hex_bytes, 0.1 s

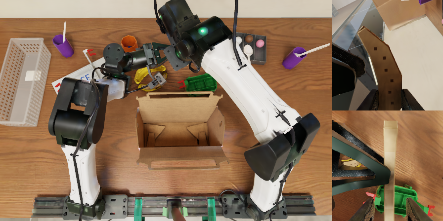R 52 560 375, -4 88 48, 84 -23 48, 31. L 29 588 404, 97 -10 23, 1 92 39, 22. Camera 788, 1 94 33, 100 -1 0

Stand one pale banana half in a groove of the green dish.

80780181B800800800AC9801804801800800800FFF
